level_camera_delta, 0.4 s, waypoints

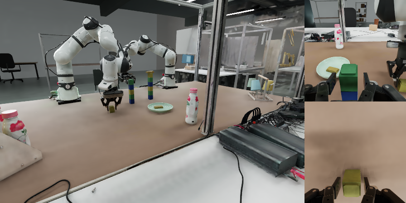R -277 362 1018, -9 97 21, -91 1 -41, 50. L -167 214 1213, 50 29 -81, -85 0 -53, 58. Camera 386, 0 29 96, 100 0 0

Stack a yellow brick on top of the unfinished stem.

R500503498499499501450 L500499500500501499442
